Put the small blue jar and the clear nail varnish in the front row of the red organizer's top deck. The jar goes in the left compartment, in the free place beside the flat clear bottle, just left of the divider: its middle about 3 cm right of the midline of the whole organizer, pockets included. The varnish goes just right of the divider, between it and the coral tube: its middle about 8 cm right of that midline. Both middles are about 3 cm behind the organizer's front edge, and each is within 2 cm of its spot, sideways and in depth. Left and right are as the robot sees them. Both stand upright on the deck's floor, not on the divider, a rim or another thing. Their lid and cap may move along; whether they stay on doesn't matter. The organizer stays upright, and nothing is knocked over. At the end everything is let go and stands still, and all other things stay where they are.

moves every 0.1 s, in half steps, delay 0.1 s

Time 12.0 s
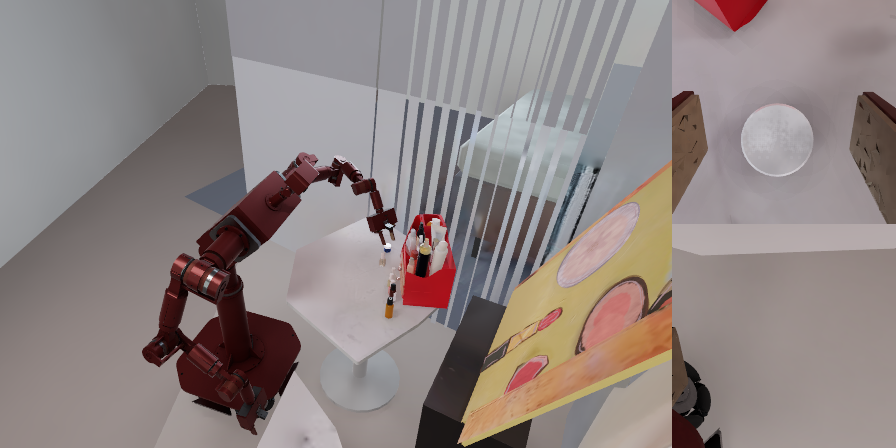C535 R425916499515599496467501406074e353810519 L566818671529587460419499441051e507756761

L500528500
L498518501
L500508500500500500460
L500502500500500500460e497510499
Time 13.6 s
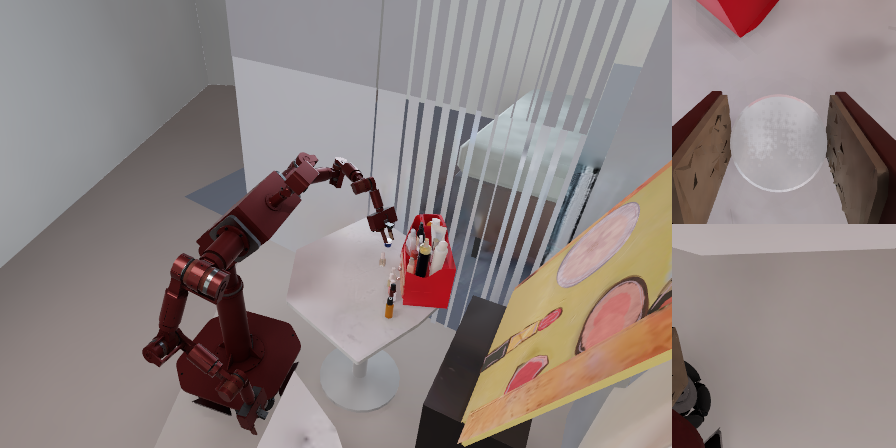C535 R425916499515599496467501406074e353810519 L566816671530587462422500438032e508758760

L496384444499478498490
L493400417499468498490e599498393
L492416398499460498490e609492357
L491426388502462499490
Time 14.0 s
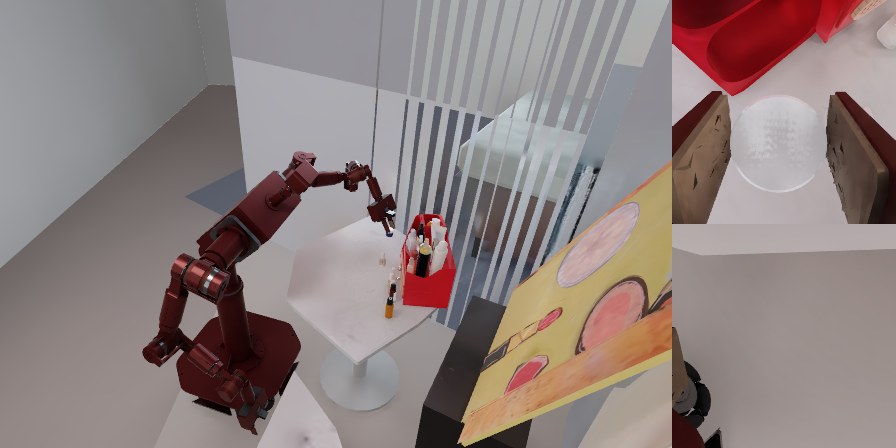C535 R425916499515599496467501406074e353810519 L565790656539587470440499420032e526754742

L488430381501464497490
L486432381501462497490
L486430381500462500490
L503436386500464500490
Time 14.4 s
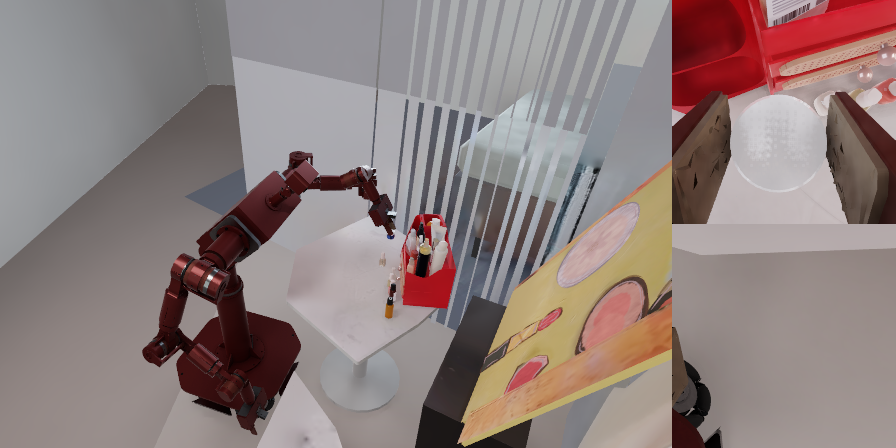C535 R425916499515599496467501406074e353810519 L563775632547587484468500405032e542744707

L521444390499464498490
L554468427502478499490
L581490459502490499490
L570510480498494501490
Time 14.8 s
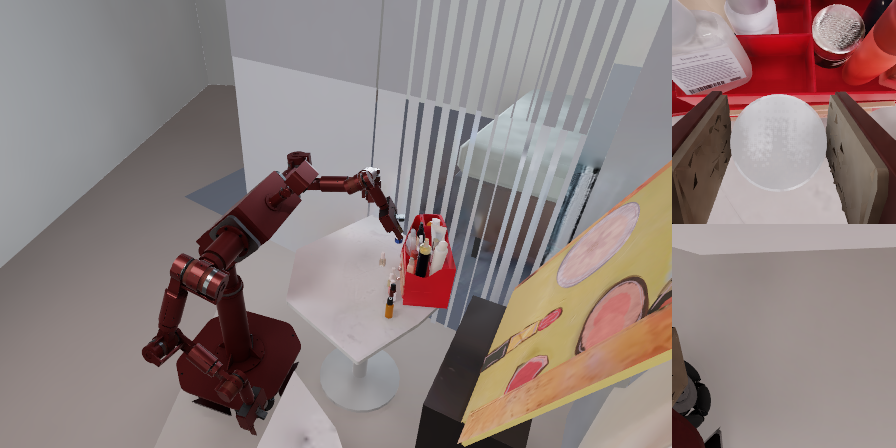C535 R424916499515599496466501406074e353810519 L571766612549587494488501401032e543732681

L549522488497496499490
L528524494
L513520500
L506512500
